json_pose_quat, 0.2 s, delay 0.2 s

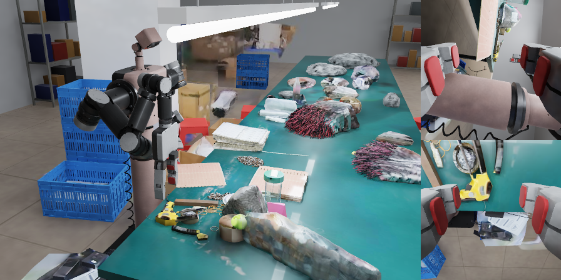R 333 -420 165, -2 1 -100, 2 -100 -1, 106. L 103 188 33, 56 -82 -14, 14 -7 99, 106. Camera 952 -1615 859, -32 88 -34, 94 34 0
{"right": {"position": [0.333, -0.420, 0.165], "rotation": [0.003, -1.000, -0.008, 0.012], "gripper": 0.106}, "left": {"position": [0.103, 0.188, 0.033], "rotation": [0.635, 0.710, 0.253, 0.170], "gripper": 0.106}}

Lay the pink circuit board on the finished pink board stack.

{"right": {"position": [0.334, -0.418, 0.165]}, "left": {"position": [0.078, 0.177, 0.024], "rotation": [0.601, 0.726, 0.270, 0.200]}}
